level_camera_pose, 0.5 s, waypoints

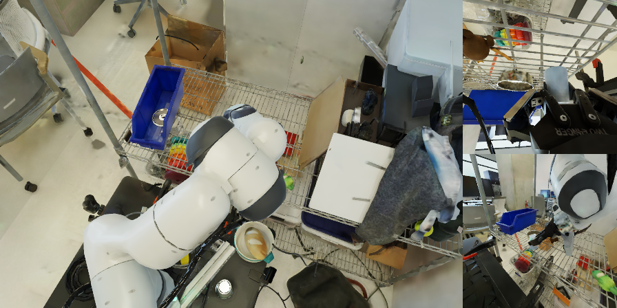R -82 1084 615, -71 70 11, -15 1 -99, 44. Camera 1096, 0 86 51, 100 0 0
R480771404429570511485501401044

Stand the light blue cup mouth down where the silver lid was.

R477774404426567510486500401070
